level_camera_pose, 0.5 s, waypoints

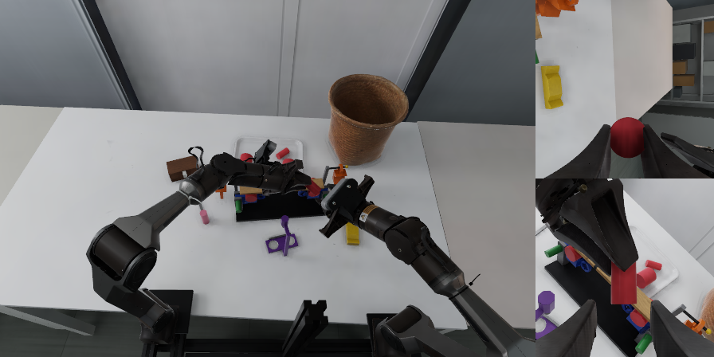R 151 643 387, -49 52 70, 66 -32 69, 40. L 103 658 434, 89 43 16, 45 -89 -9, 23. Camera 937, 1 83 56, 100 -2 0
R538661347451552570566468569040 L526664358589543516545411491023

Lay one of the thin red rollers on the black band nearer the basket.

R533667354450551570565468569039 L526664358589543516545411491000
